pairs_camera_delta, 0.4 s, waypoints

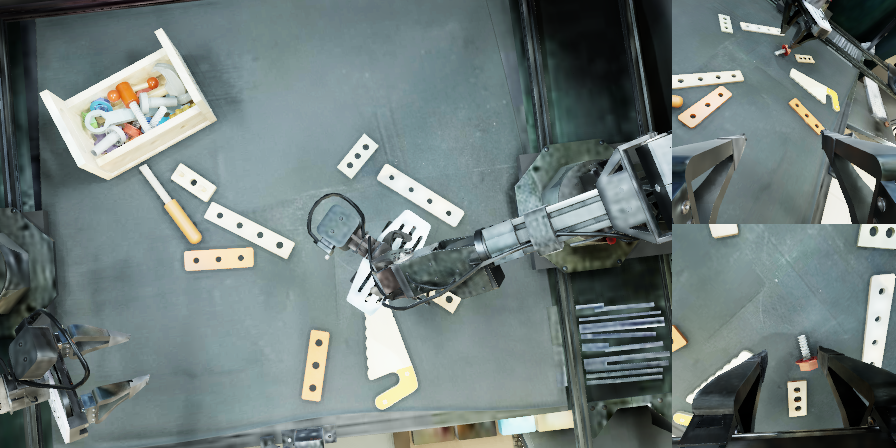R 64 52 1018, -15 -4 99, 57 -82 5, 46. L -267 177 888, 83 -22 51, 50 71 -49, 61. Camera 1097, 0 -9 -100

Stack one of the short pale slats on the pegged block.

R: position x=+96 y=+47 z=+21 rotation rx=-0.2 ry=-0.9 rz=-1.0 grip=-1 | L: position x=+0 y=+0 z=+0 rotation rx=+0.0 ry=+0.0 rz=+0.0
